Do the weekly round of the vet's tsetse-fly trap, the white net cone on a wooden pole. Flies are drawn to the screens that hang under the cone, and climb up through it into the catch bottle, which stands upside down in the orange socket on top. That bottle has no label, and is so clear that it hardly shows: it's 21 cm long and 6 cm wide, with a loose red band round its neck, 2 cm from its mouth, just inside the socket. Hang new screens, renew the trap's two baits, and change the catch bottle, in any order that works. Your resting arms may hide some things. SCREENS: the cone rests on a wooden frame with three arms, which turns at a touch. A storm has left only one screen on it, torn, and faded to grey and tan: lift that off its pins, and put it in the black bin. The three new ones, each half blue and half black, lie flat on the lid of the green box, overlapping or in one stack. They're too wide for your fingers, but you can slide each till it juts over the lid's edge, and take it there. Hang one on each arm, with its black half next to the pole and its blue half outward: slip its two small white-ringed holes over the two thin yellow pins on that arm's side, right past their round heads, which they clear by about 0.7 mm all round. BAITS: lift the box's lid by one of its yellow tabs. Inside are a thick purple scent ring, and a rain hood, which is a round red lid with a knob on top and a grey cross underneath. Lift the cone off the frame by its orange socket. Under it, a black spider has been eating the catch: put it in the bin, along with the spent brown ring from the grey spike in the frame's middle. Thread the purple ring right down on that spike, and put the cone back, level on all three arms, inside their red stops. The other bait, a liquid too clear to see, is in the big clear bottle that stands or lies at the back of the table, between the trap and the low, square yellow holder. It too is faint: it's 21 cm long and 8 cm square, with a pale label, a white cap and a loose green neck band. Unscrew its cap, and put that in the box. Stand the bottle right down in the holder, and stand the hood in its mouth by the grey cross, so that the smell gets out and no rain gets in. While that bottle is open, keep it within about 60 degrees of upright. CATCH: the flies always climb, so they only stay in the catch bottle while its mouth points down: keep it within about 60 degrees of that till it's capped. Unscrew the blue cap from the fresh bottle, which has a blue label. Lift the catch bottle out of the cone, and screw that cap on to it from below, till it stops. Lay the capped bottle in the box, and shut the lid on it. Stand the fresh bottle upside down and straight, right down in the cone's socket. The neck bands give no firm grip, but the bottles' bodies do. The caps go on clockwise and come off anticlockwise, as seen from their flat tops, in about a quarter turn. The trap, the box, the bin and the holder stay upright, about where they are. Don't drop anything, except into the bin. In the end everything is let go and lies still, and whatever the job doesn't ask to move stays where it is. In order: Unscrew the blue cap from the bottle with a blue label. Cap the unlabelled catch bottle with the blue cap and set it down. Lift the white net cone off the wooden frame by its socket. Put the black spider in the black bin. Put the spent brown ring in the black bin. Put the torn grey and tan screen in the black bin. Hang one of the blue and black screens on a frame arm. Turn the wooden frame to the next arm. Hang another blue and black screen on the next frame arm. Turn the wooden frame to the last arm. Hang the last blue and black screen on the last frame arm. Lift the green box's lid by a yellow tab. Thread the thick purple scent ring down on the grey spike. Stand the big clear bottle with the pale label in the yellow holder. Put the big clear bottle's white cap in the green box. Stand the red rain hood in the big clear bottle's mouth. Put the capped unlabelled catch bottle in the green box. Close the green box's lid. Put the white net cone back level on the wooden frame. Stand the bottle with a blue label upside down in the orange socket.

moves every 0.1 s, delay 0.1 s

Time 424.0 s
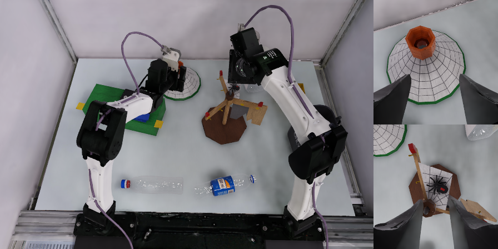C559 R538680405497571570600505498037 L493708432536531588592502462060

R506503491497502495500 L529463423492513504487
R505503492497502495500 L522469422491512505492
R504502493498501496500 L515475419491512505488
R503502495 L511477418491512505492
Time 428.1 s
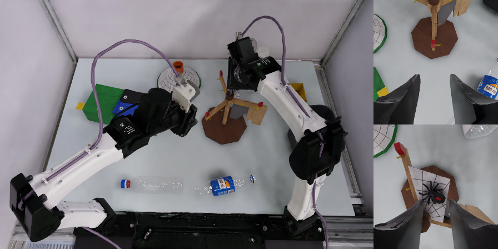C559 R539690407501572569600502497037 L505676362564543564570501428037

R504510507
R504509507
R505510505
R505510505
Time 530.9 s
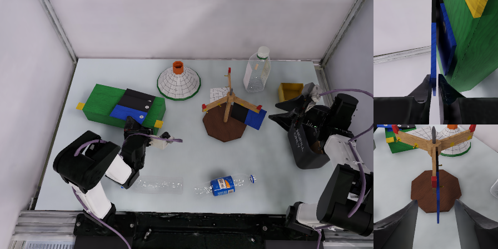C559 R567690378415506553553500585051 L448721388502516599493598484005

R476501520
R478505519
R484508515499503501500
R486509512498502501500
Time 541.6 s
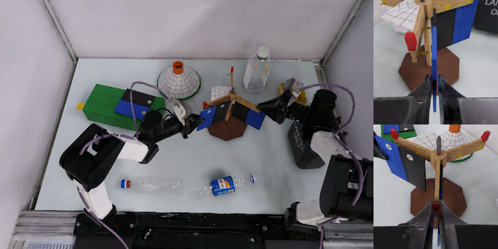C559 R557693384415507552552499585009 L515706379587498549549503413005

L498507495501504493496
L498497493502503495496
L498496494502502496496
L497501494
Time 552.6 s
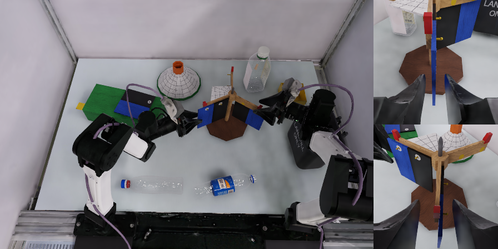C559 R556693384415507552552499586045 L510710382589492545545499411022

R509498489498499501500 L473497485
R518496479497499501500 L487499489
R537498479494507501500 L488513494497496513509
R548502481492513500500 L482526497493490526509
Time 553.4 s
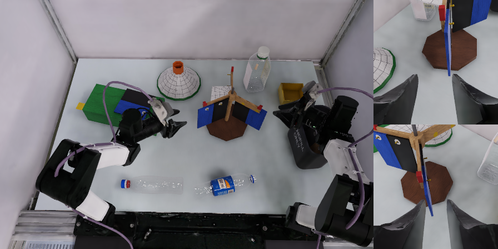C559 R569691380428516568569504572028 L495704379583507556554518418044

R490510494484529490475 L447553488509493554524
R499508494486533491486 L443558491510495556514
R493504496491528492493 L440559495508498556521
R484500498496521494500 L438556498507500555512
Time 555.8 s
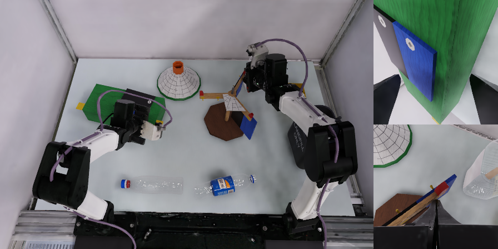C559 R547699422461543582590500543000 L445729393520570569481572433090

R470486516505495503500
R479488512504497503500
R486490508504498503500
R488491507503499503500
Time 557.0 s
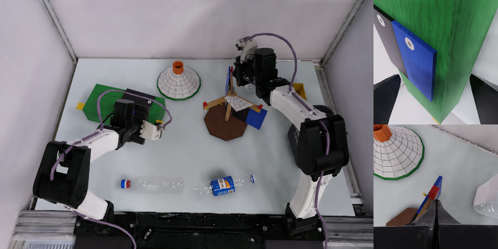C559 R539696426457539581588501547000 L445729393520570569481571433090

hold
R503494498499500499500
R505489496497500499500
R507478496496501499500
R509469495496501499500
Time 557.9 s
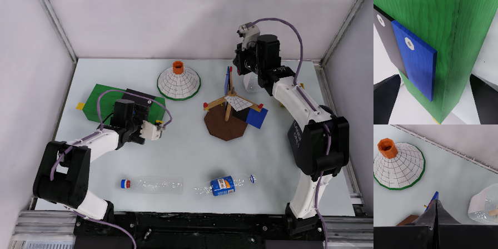C559 R538682429456535583588500547000 L445729393520570569481571433090

R511498490495501499500
R511503489495501498500
R511501490496501499500
R511499492497501499500
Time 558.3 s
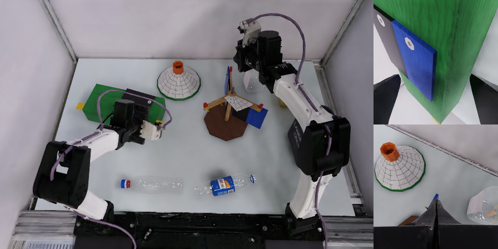C559 R538680428456536582588500547000 L445729393520570569481571433090

R510498492497501499500
R507496493
R502496495
R499498498
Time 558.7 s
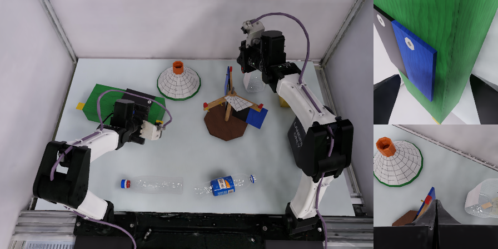C559 R541680427458539582589501545000 L445729393520570569481571433090

hold
R499502501
R498501501
R498501501
R499501501
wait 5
R505500490501492502514 L500506502501499499500
R511500479502484503509 L499511503
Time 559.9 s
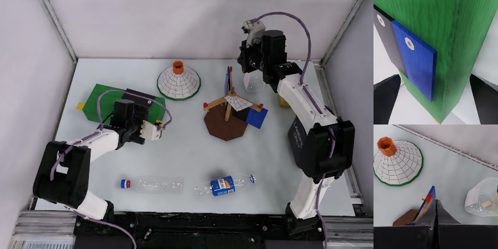C559 R541679426458539582589501546000 L445729393520570569481571433090

R528498462503480505517 L499515503
R542493449505480506507 L499517500
R542484439509479508517 L499518495
R534478434512477508511 L498521491
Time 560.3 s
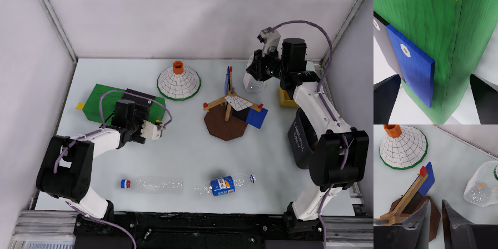C559 R553681416447538576583505556019 L445732395519569569481572433090

R523482431517474509521 L497523486
R518488429520472509514 L497523484498500500500
R513514434518471509520 L495523477496500500500
R510532440517472510511 L493522471494500501500
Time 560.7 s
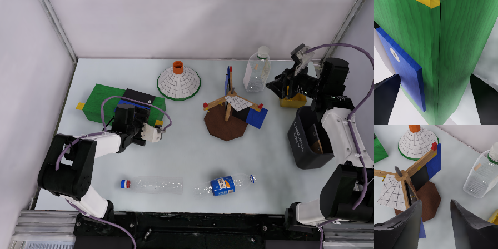C559 R566675395433522570572502569042 L445734395520566572482575436091

R502544455511475510508 L492522465493500501500
R498548466505479510500 L491522461491499501500
R494528480504484506500 L491522460491499501500
R493516488503489504500 L492522460491499501500
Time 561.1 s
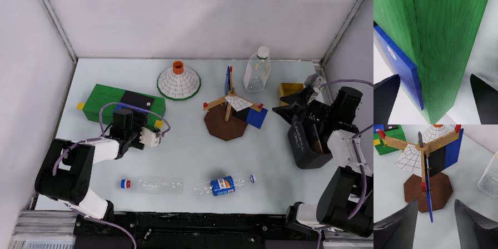C559 R570687382420510559559501580051 L443734391520564574482577438091

R493509491501493503500 L491522460491499501500
R495509492500495503500 L491521461491499501500
R496511493498496503500 L493521467491499500500
R496511493497497503500 L494521473491499500500
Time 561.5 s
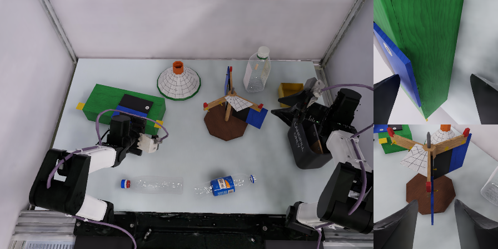C559 R569687381416506555554496584051 L442734385520564574481577439092

R497511494496498503500 L495521478491499500500
R499508497496499502500 L496521479491499500500
R500505499497500501500 L495517473487499501500
R501502500 L493512466484499502500
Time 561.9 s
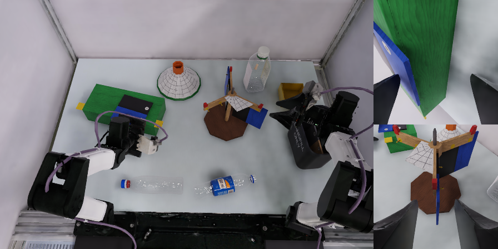C559 R568689379415506552552499585051 L442734384520564574481577438092

L490485478493495501500
L487458494505491500500
L493448502521488499481
L501443507535486498481
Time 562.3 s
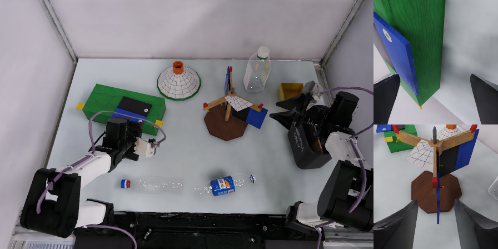C559 R569690379415506552552500585051 L439729379516567573483575436089

L509462499537486497467
R500498501 L514479493536487497479
R500498501 L510495492528489498473
R501498502 L508503493521491499486
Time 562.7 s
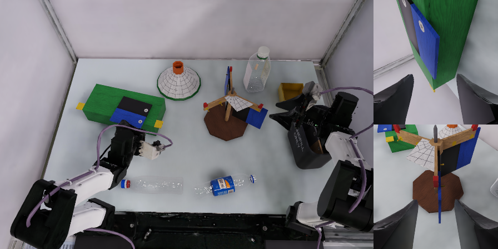C559 R568690379415506552552502585051 L443725377510546588485588456052

R501498502 L503494498517492498491
R501498502 L501483503515494495500
R501498501 L500475506514495494500
R501498501 L500479504511496494500
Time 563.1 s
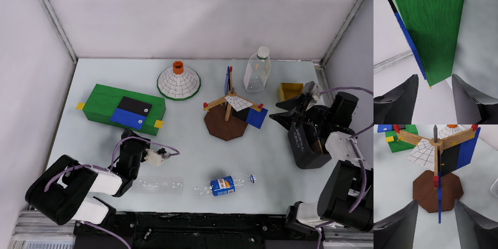C559 R568690379415506552552502585051 L444729375505538592483591463041

R501498501 L500486501508498496500
R501498501 L501489500506498496500
R501498501 L501492500505499497500
R500498501 L501495500503500498500
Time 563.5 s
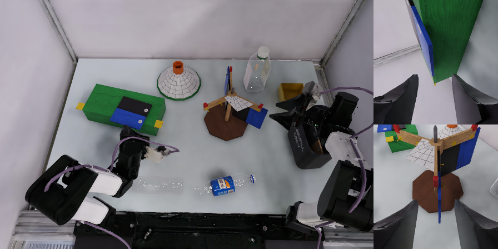C559 R568690379415506552552501585051 L444726376503532595487594468041

L500497500
hold
hold
hold
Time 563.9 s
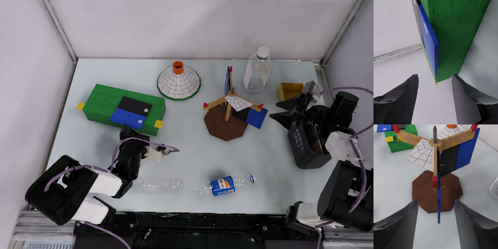C559 R569690379415506552553501585051 L445724376503530595488595471041

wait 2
R490498509502500500500 L503501512504498499500
R481497517 L506500524509496498500
R476500519 L506505530508496498500
R474507517 L507501534508497498500
R478514513 L504486534511497497500
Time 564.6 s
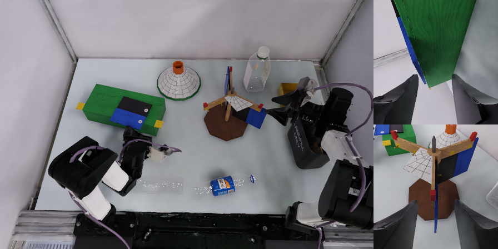C559 R564688383415506552552497585051 L446732379501532595487594468041

R480518508496500502500 L502484533510498497500
R485518503496500502500 L501490523506499499500
R491517500495500502500 L502494515504500500500
R496515499496501501500 L504495510
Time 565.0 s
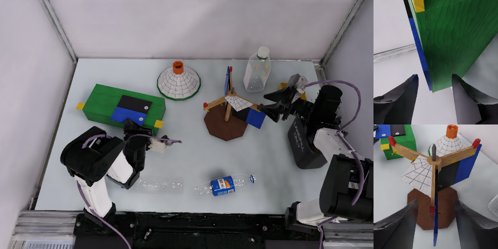C559 R559689386414505552551496586051 L445729386498525597492596475041

R496514498496500501500 L504496509
R496515497496500501500 L504496509
R496515496495500501500 L505496509
R496513497496500501500 L504497507
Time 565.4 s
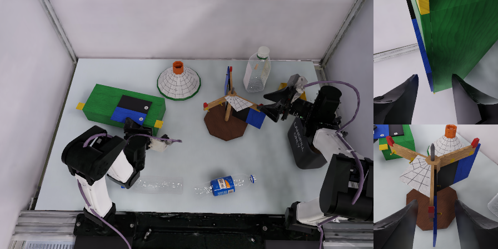C559 R559690386415505552552497585051 L445729387498524597492597476041

R497509498497500501500 L502499504
R499504499
hold
hold
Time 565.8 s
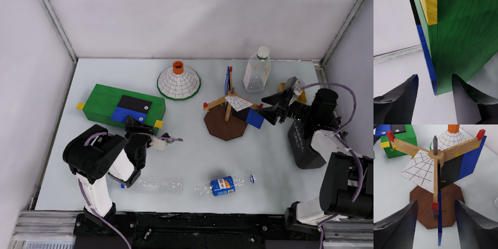C559 R558693385415506552552501585051 L446728389499523597491597477041

L501494500502500499491
L500488500504500499491
L500483500505500498486
L500479500507500498491
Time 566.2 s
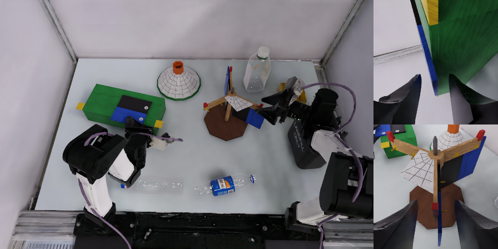C559 R558693385415506552552500585051 L446728389499522597491597478032

L500481499506500498494
L500484499505500498500
L500485499505500498500
L500485499505500498500
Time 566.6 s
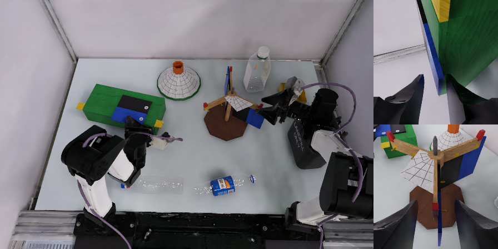C559 R558693385415506552552500585051 L446726389499521598491597479026

L500487499504500498475
L500487499504500498475
L500488499504500498485
L500497498501500499495
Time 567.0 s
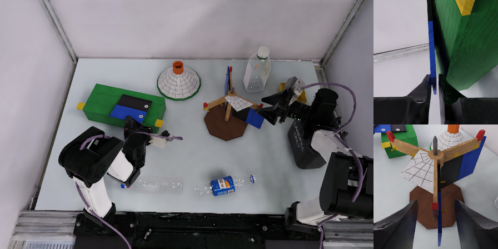C559 R558693385415506552552500585051 L446722390499516599493598484006

L500506497
L500505498
L500505498
L499505498
L499505498
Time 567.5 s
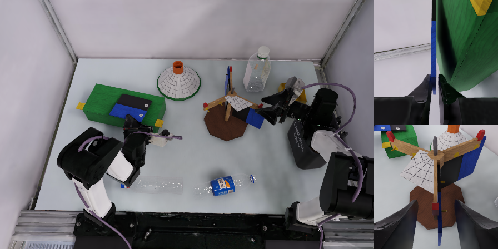C559 R558693385415506552552500585051 L446721390499515599493599485005

L499504498
L500504498
L500503499
L499503499
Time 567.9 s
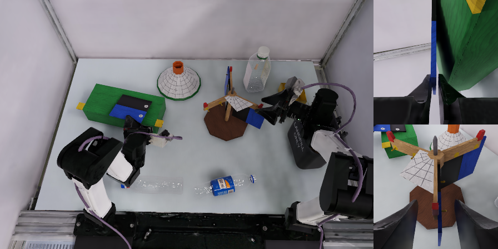C559 R558693385415506552552500585051 L446722389499516599493598484005

L499502499
L499502499
L500503499
L499503499
L499502499
L500502499
L500502500
L500502500
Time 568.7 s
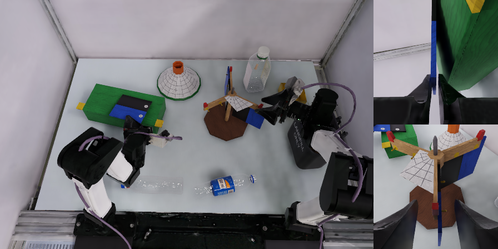C559 R558693385415506552552500585051 L446722389499516599493599484005

L499502500
L500502500
L505503502
L510504505498500501496
L515502508
L521501512499501501496
L517501511
L511501508
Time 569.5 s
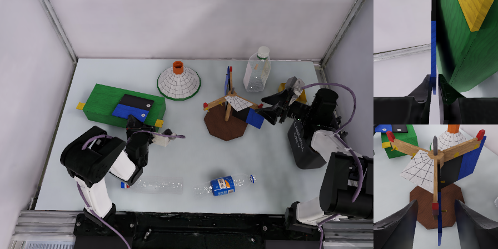C559 R558693385415506552552500585051 L449722391499516599494599484005

L506501505499501501540
L505501504499501501540
L506499505499501501540
L506502504498501501520
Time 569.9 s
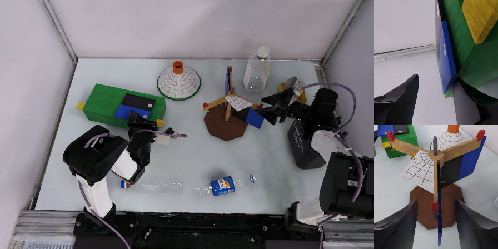C559 R558693385415506552552500585051 L450721391498514599494599486042

L506505504496502502517
L505508503495502502510
L504511501495502502500
L504512500495502502500
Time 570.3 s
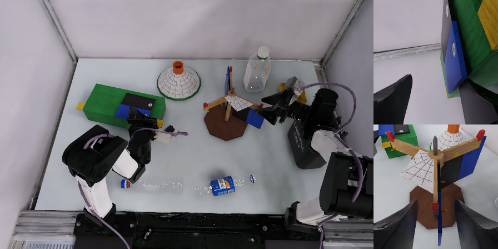C559 R558693385415506552552500585051 L450719392497512599495599488058

L504511500495502501500
L501511499495502501500
L498511498495502501500
L498512498495502501500
L499512498495502501500
L500512497495503501500
L500512497495503501500
L500512497495503501460
L500512497495503502460
